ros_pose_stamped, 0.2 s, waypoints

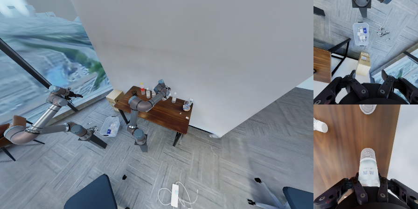R 613 -755 112, -2 -35 -94, 93 -35 11, 60. L 370 469 261, 48 0 -88, -2 100 -1, 87. Camera -422 -669 1125, 65 5 -76, 7 -100 0
right_pose: {position: {x: 0.6131, y: -0.7553, z: 0.1123}, orientation: {x: 0.816, y: 0.550, z: -0.108, w: 0.142}}
right_gripper: {position: 0.0602}
left_pose: {position: {x: 0.3701, y: 0.4695, z: 0.2615}, orientation: {x: -0.009, y: 0.968, z: -0.003, w: 0.249}}
left_gripper: {position: 0.0872}

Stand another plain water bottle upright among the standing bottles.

right_pose: {position: {x: 0.6167, y: -0.7646, z: 0.1208}, orientation: {x: 0.759, y: 0.576, z: -0.219, w: 0.211}}
right_gripper: {position: 0.0198}
left_gripper: {position: 0.0874}
